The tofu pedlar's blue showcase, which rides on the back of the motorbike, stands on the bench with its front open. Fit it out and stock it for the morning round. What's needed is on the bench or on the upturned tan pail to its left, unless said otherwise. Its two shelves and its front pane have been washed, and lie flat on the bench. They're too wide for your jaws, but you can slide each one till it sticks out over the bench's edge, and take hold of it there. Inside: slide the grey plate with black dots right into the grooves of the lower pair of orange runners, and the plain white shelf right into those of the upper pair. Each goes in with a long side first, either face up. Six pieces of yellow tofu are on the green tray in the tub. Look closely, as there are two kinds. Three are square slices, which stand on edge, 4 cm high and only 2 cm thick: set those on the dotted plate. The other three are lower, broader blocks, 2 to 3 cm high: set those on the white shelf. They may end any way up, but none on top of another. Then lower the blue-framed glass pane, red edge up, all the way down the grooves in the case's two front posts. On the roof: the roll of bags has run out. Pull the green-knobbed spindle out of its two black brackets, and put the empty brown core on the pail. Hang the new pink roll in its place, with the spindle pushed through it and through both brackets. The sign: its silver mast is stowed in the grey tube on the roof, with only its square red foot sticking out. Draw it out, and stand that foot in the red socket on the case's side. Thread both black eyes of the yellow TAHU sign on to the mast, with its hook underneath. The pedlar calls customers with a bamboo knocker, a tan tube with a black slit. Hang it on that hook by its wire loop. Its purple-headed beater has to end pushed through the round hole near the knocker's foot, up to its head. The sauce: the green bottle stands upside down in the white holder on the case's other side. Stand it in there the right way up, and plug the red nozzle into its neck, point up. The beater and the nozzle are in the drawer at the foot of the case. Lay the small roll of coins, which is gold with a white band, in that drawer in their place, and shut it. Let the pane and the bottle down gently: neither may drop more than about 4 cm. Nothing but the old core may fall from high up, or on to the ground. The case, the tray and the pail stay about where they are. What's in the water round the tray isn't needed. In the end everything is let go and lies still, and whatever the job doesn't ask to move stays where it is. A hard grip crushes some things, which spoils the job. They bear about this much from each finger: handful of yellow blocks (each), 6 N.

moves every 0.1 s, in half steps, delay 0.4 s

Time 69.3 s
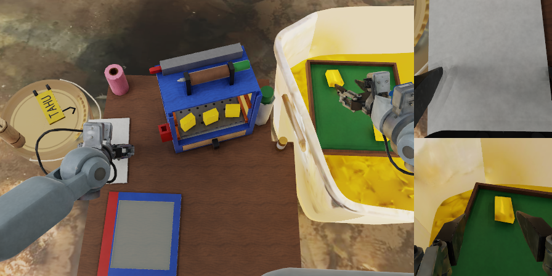C566 R586704385481558580597501523056e641601269 L427739357491584553599511500101e379640252

R507512511
R501504504
hold
hold
hold
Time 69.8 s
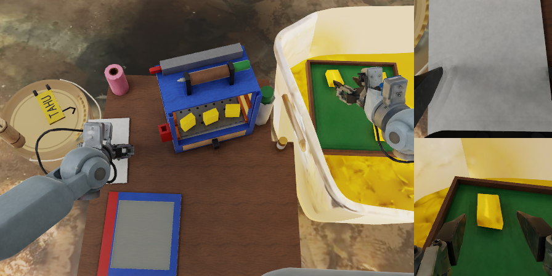C566 R590716394485560579598500519056e635606279 L427739357491584553599511499101e379639252

L502484500
L506466499
L504448501501500492500
L503438506504498483500
L482446504506492469460
L478458501506488455460
